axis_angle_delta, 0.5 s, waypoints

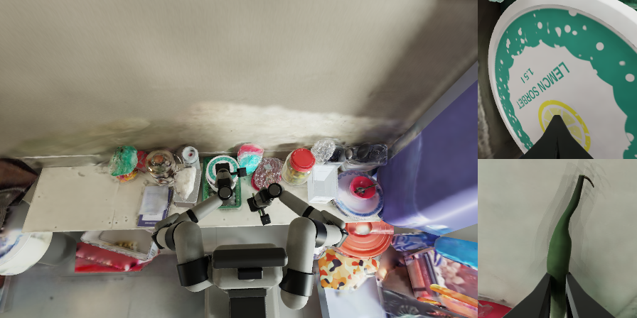R 338 -89 24, 14 -1 -99, -29 95 -5, 11. L 493 80 117, 57 4 -82, -82 -7 -58, 0. Camera -90 35 1350, 46 -3 -89, -4 -100 1

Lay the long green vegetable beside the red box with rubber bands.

right position: 0.0 0.0 -0.2; rotation: 0.59 0.62 0.52 0.9; gripper: 3.0
left position: 0.0 0.0 -0.2; rotation: -0.09 -0.69 0.72 0.2
